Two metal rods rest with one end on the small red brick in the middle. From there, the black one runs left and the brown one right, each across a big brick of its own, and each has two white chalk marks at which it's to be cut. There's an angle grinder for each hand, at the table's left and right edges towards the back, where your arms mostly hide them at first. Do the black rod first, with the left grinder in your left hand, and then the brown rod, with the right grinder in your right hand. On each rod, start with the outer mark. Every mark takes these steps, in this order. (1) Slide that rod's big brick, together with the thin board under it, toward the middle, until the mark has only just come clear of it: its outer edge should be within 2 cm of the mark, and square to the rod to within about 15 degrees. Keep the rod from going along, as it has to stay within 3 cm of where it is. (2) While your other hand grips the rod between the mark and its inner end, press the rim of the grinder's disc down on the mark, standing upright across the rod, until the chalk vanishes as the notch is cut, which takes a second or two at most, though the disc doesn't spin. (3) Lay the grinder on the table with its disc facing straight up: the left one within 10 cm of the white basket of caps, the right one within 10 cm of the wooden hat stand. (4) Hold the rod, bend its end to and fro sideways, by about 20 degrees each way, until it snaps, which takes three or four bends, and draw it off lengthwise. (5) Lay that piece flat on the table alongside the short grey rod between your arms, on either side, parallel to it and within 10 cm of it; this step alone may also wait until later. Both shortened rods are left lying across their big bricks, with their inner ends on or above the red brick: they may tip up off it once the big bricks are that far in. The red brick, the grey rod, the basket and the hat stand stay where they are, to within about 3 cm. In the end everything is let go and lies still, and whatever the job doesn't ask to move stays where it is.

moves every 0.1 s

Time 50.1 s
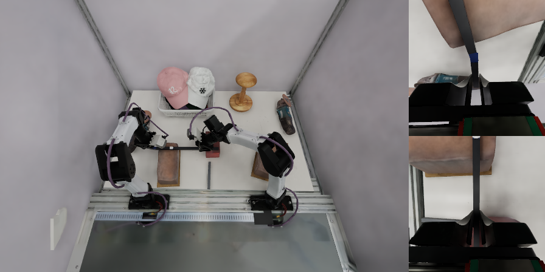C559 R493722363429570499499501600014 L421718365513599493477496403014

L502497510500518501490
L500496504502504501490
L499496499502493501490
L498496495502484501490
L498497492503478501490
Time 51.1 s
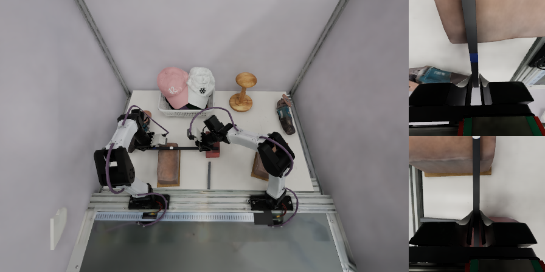C559 R493722363429570499499500600014 L420718361513599499503499400014

L503498488503466500490
L504498488503466500490
L505498488503466500490
L504498491502474500490
L503497495502482500490
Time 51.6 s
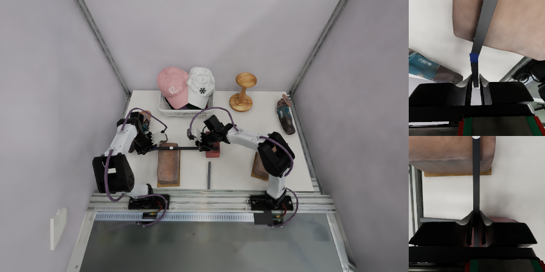C559 R493722363429570499499500600014 L421718357512599505535501406014

L496497497501492501490
L491497498501499501490
L491497499
L489496499501502501490
L486496498501503503490
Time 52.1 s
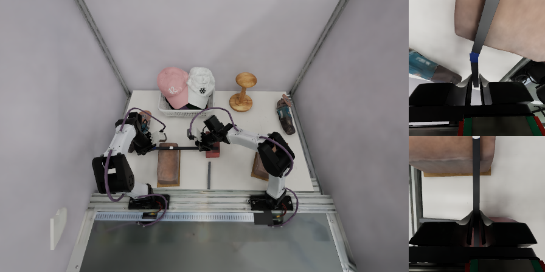C559 R493722363428570500499499600014 L421718357515599506536500407014

L484496497500504504490
L482495498500505505490
R503500499 L481495498500505505490
R503500499 L480495497500505506490
R503500498 L482495497499504507490
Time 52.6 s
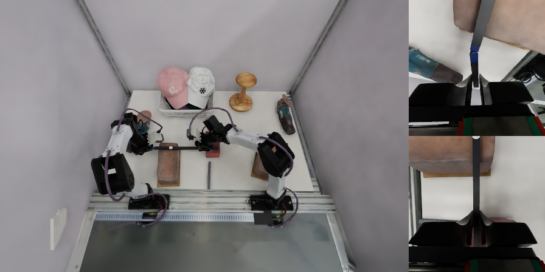C559 R492722364428570500499498600014 L417718357516598507533501406014

R502500498 L489495498499503506490
R502500497 L492494499500503505490
R501500497 L493495499500502504490
R501500497 L493495499500501504490
R501500497 L494495499500501504490
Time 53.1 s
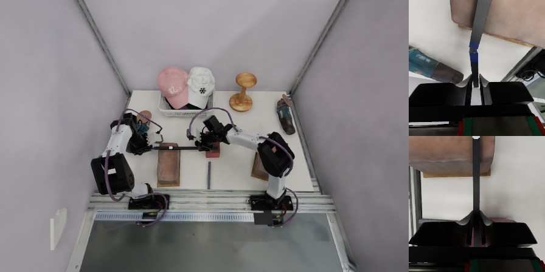C559 R492722364428570500499498600014 L416718357515599506531501405014

R501500497 L494495499500500504490
R501500497 L495495499500500503490
R501500497 L496495500
R501501498 L497496500
R501501498 L499496501
